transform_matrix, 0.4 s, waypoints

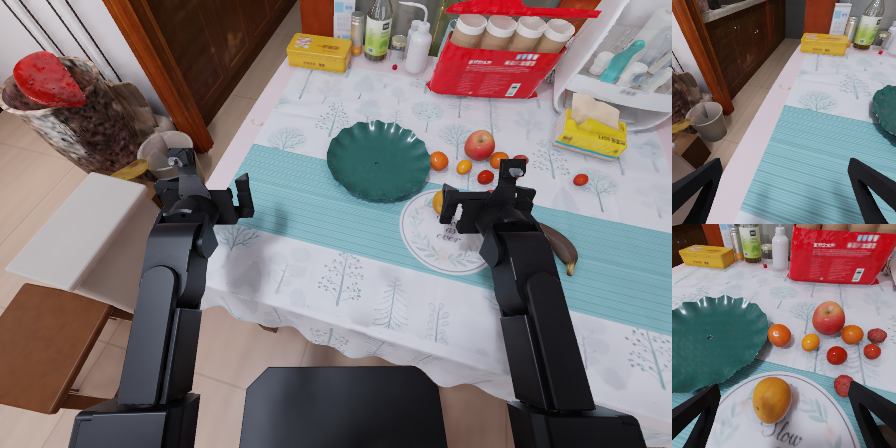R 550 -234 121, 93 0 -37, 1 -100 2, 99. L 559 235 140, 94 0 -34, 0 -100 0, 99. Base. Camera 217 23 568, 50 0 -87, 0 -100 0
right matrix: 0.372 0.005 0.928 0.550 0.019 -1.000 -0.002 -0.234 0.928 0.019 -0.372 0.121; gripper: 0.099
left matrix: 0.343 0.004 0.939 0.559 0.003 -1.000 0.003 0.235 0.939 0.002 -0.343 0.140; gripper: 0.099
base: 0.000 0.000 0.000

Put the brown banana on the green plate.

right matrix: 0.373 -0.001 0.928 0.550 0.016 -1.000 -0.008 -0.234 0.928 0.017 -0.373 0.122
left matrix: 0.339 0.004 0.941 0.560 0.003 -1.000 0.004 0.234 0.941 0.001 -0.339 0.140
base: 0.020 0.000 0.014
